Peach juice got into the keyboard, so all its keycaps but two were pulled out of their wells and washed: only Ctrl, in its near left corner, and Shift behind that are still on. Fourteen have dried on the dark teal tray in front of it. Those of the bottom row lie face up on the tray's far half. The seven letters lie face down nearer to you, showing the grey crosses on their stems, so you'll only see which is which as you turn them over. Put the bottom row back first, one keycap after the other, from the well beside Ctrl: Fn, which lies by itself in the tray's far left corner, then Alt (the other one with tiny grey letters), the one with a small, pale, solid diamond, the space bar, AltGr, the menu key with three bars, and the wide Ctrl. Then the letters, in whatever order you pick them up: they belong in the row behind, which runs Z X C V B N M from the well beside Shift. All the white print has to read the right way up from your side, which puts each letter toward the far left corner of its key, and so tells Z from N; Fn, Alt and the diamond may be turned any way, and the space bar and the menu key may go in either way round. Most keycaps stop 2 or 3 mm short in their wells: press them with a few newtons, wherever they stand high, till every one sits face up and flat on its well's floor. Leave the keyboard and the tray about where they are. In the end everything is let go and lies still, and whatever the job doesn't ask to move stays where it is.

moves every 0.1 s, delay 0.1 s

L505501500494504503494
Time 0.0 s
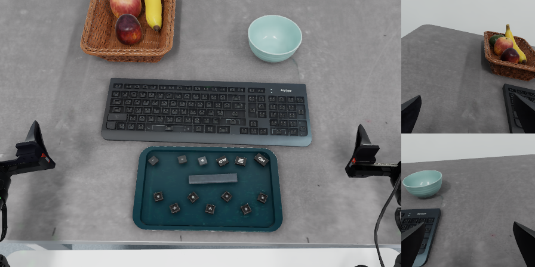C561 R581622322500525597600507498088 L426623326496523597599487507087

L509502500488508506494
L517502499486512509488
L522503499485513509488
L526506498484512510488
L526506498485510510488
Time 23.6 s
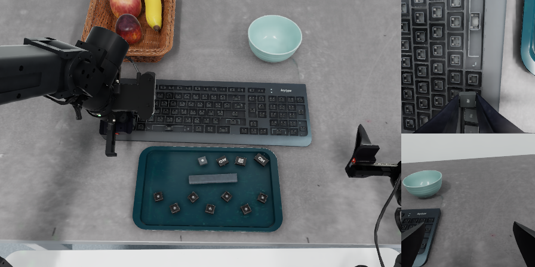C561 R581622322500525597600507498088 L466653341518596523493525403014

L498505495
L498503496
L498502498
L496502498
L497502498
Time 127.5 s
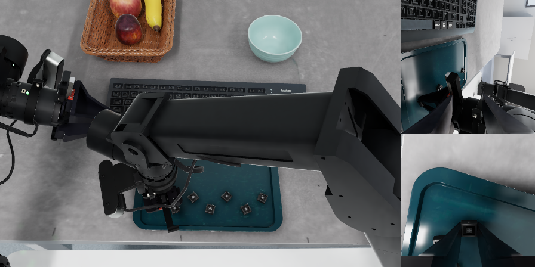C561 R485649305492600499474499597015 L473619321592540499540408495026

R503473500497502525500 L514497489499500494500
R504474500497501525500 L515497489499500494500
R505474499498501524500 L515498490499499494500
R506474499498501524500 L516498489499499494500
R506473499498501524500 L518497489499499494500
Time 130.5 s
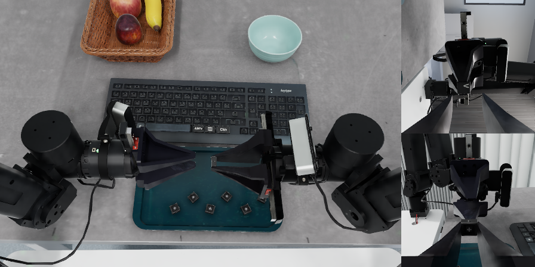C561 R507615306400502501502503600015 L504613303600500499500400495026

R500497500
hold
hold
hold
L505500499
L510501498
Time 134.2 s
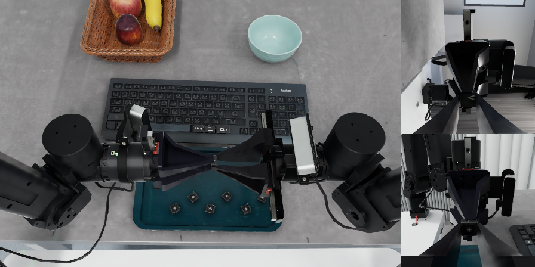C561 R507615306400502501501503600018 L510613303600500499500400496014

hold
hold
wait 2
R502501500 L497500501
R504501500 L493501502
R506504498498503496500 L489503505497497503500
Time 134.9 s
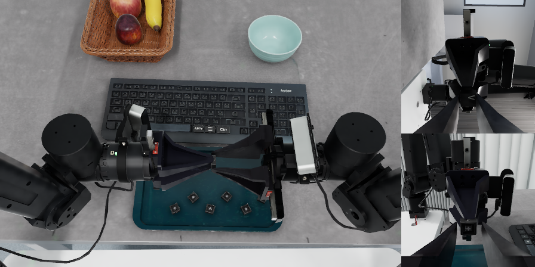C561 R508615307400502502502503600024 L509614303600500500500400496014

R506507496495505492500 L487504508495494505500
R502513496492508487500 L487509513491491508500
R498518497489510485500 L487513516488489510500
R495520498488511483500 L487515519487487511500
R493517499489511483500 L488515520487487511500
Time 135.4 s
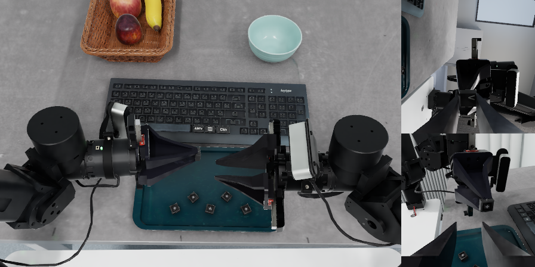C561 R508619304403521512515514598024 L503616309598512513511401510014

R493515500490511484500 L489515521487487511500
R493515500490511484500 L490514520487487512500
R493514500490511484500 L490514520487486512500
R492512500490511484500 L490515521487486512500
R492512500489511485500 L490516521487486511500
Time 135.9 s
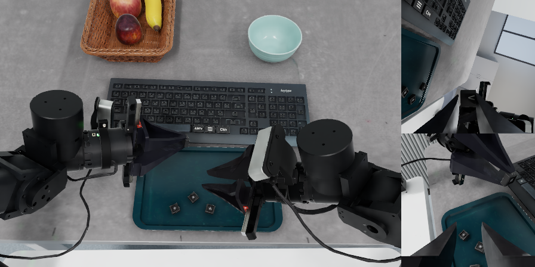C561 R505626303415548521534521591024 L499623319590533528524408532014

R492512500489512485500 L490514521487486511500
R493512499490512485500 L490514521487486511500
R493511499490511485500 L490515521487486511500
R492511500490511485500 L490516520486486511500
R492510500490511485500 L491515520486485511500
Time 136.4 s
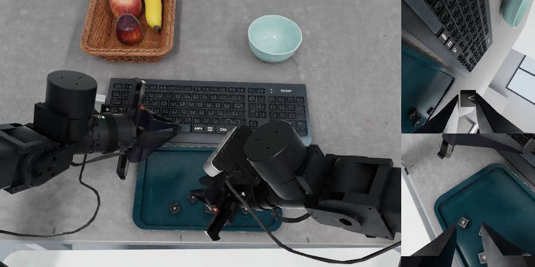C561 R500632301436573523556524579024 L495631330575555537529423556014

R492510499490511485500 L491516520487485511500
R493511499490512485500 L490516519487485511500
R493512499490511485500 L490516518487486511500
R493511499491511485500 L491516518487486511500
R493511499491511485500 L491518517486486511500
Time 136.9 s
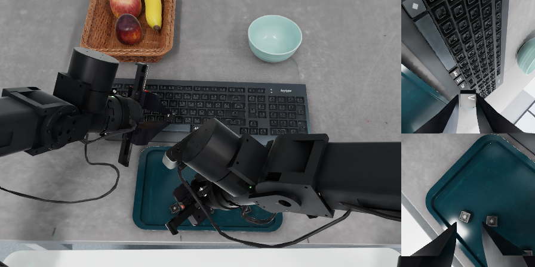C561 R496636301457588520572520566024 L491637339558572538527438574014

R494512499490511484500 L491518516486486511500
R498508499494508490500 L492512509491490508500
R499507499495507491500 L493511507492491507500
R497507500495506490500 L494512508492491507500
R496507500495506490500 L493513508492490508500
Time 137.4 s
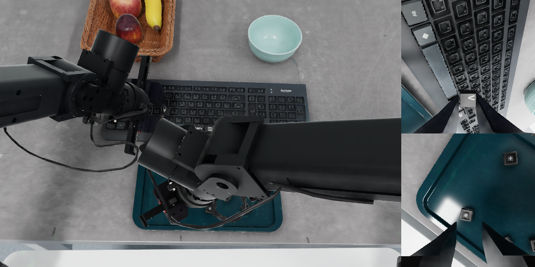C561 R494640300476596513583513554024 L488643345544583534522453586014

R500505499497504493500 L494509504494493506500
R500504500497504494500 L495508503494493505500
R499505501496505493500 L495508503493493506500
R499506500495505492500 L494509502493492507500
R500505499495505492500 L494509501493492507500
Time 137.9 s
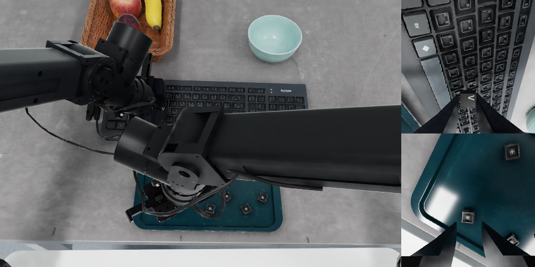C561 R493642300488599507588507547024 L487647348534589530517463591014

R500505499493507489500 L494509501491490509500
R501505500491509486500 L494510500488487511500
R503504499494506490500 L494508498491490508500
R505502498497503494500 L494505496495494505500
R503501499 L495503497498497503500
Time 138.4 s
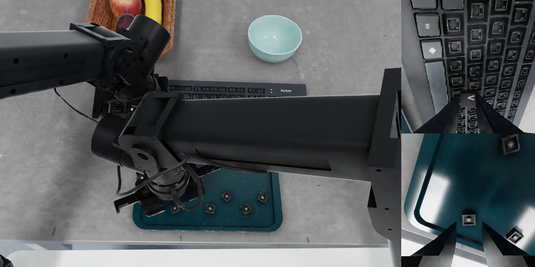C561 R492644300502600499592499539024 L486650348522595523509474596014

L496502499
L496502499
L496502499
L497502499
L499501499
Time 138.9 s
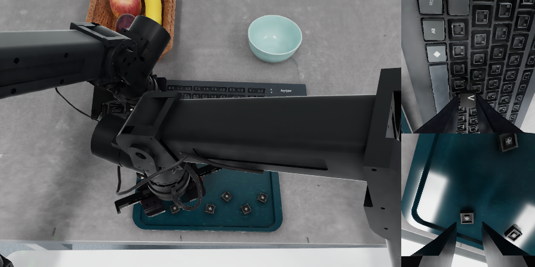C561 R492644299503600499592498538024 L485650348520595523507475597014

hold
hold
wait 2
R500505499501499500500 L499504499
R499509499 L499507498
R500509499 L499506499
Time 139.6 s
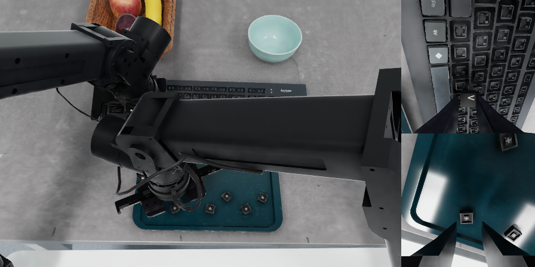C561 R492645299503600499592498539024 L484651348520595523507475597014

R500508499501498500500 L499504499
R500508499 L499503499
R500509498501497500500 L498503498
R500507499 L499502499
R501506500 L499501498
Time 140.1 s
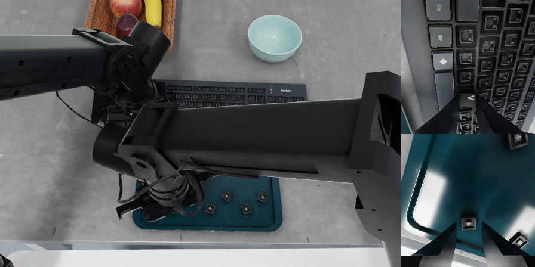C561 R492648299503600500592498540024 L484653347520595523507476597014

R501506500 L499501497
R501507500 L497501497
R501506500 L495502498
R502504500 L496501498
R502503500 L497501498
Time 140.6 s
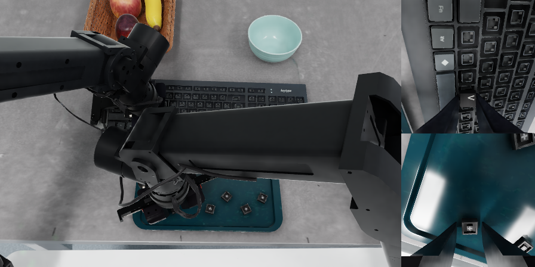C561 R492650299503600500591498540024 L484653347520595523507475597014

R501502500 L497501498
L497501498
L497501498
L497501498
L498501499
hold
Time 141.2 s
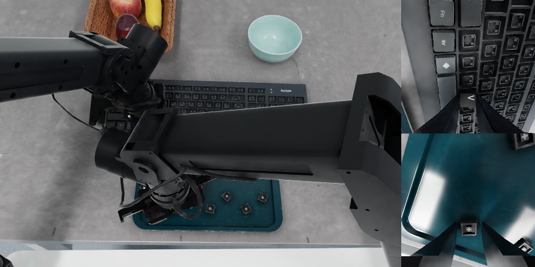C561 R492650299503600500591498541024 L483653347520595523507475597014

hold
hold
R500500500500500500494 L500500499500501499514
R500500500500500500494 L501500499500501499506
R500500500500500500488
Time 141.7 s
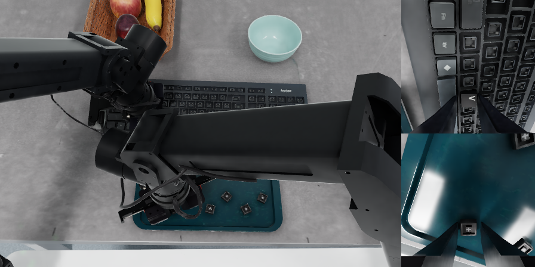C561 R492651299503600500591497541019 L483653347521595524508474596022

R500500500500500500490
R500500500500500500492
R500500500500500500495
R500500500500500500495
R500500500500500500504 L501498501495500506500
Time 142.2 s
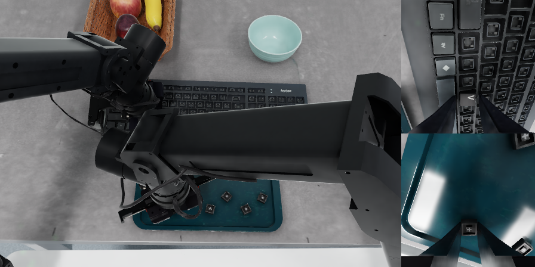C561 R492651299503600500591497541015 L483653347520596522508476597020

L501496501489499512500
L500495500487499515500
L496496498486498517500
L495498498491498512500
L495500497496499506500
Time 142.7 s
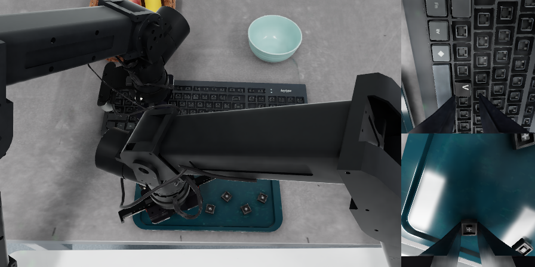C561 R492651299503600500591497541015 L484652346503600505511494599020

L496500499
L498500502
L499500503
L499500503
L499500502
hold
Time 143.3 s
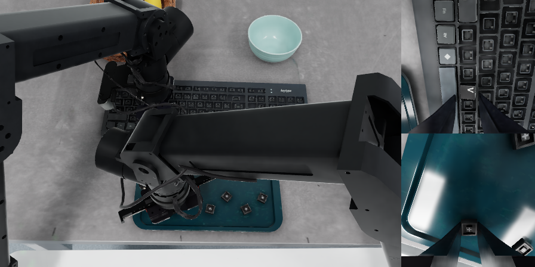C561 R492651299503600500591497541015 L483652346501600505511495599020

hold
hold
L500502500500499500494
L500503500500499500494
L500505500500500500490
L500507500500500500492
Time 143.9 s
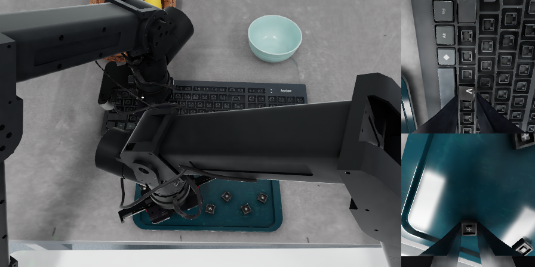C561 R492651299503600500591497541015 L483652346501600505510495599011

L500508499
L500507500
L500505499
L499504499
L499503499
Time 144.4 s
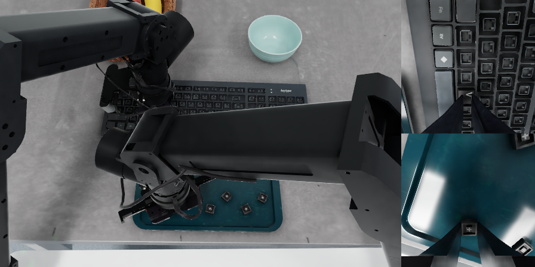C561 R492651299503600500591497541015 L483654347501600505510495599005

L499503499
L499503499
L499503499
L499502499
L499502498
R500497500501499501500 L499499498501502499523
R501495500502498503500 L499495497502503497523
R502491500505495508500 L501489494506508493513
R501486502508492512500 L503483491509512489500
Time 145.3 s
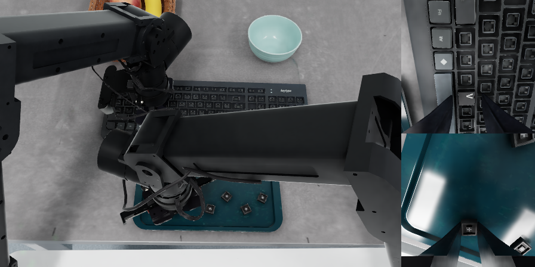C561 R494650298500600502590499544015 L482653345504600509513491599027

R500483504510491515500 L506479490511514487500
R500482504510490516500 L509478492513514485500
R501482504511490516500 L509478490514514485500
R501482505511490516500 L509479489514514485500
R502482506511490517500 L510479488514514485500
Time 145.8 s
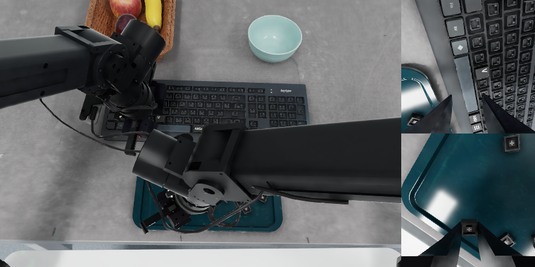C561 R497643299473595516580513559015 L485644337529593524529468590027

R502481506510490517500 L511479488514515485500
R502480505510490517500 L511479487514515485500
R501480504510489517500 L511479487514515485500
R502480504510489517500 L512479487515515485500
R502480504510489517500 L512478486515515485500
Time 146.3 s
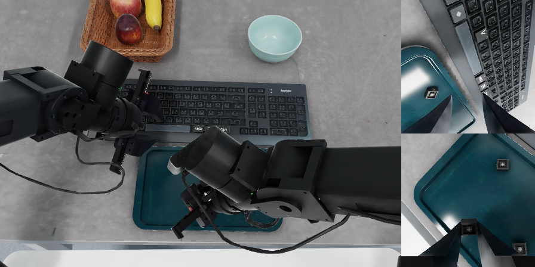C561 R501637301452584523568519571015 L488637330551580531537447576027

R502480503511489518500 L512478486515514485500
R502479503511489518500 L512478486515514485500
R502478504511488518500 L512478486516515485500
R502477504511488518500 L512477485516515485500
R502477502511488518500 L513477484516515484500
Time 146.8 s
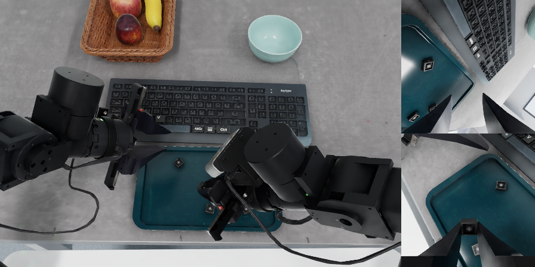C561 R505631303430566525551522583015 L492630321572562532537427557027

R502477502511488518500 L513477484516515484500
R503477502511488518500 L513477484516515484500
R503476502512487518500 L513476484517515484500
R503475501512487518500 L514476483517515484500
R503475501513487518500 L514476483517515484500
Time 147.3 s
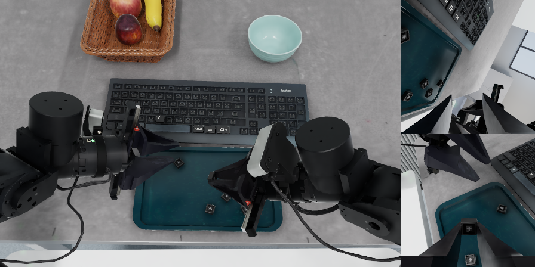C561 R508625305413544521532521592015 L497623312589539525529411535027

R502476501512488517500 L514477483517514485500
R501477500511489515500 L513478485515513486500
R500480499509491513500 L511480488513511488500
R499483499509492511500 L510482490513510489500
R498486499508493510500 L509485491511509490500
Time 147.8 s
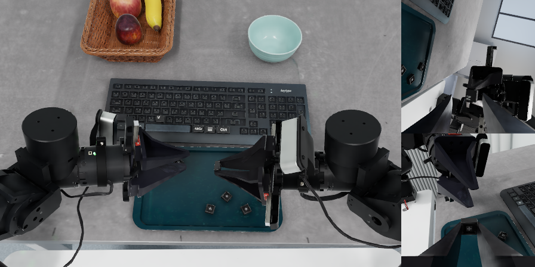C561 R509619306404524513517514598015 L502618306597520515518403516027

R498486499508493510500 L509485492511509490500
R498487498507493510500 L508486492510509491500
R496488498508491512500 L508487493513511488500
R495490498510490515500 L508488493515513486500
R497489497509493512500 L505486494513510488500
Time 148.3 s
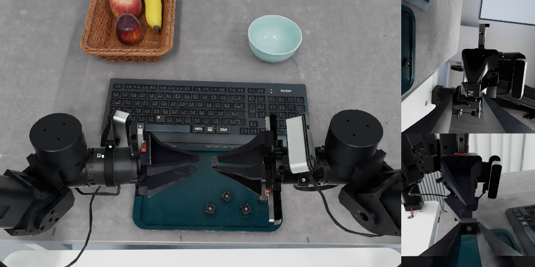C561 R507618307400508505506508600015 L506618304600507504507400503027

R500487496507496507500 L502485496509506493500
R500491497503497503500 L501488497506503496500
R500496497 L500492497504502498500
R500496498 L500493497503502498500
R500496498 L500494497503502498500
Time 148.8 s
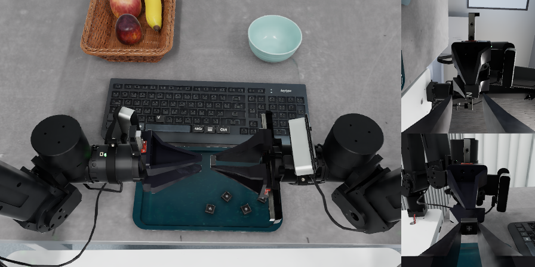C561 R507616307400503502502503600015 L506615303600502501502400498027

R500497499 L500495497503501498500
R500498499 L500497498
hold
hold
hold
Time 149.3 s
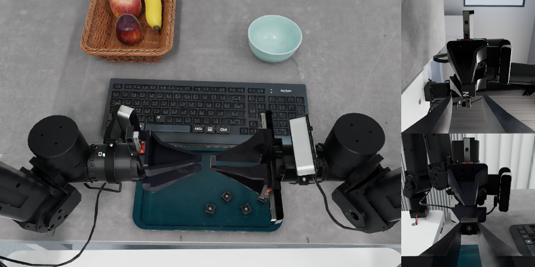C561 R507615306400502501501503600015 L506613302600500500500400495027

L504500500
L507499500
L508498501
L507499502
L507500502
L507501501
